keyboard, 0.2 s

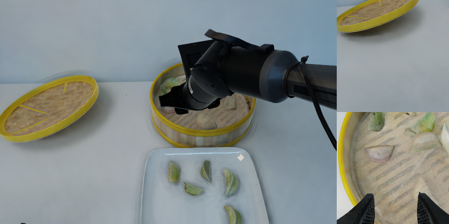R 29 414 421, -14 83 54, 97 1 24, 37. L -282 400 154, 2 37 93, 99 8 -6, 99. Camera 533, -3 72 69, 100 4 0

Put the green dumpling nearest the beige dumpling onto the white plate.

R> d3 f9 w42 i1 e13 j3
